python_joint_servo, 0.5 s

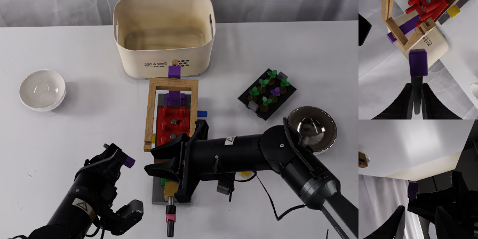R joints 19 89 -65 71 52 105, 270 26 268, 12 89 -44, -92 26 28, 31. L joints -54 64 -41 73 30 34, 291 106 257, 85 -28 -44, -20 61 -77, 9. Camera -3 -4 968, 45 -1 -89, -3 -100 0
right.servo_j([0.340, 1.545, -1.140, 1.248, 0.912, 1.836])
right.gripper.move(0.031)
left.servo_j([-0.939, 1.121, -0.707, 1.283, 0.523, 0.587])
left.gripper.move(0.009)

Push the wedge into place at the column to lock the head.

right.servo_j([0.337, 1.545, -1.138, 1.256, 0.912, 1.839])
right.gripper.move(0.032)
left.servo_j([-0.970, 1.095, -0.706, 1.355, 0.502, 0.633])
left.gripper.move(0.000)
